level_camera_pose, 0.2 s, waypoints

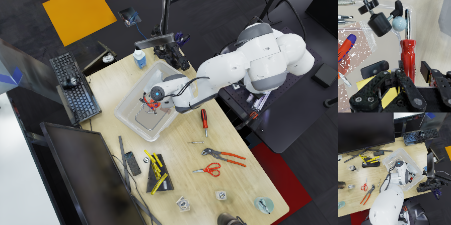R 16 1214 503, 20 88 44, 59 -46 66, 35. Camera 1252, 0 96 28, 100 0 0
R504803376520588544559454566035

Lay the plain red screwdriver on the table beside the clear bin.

R503807377519588543559454567035
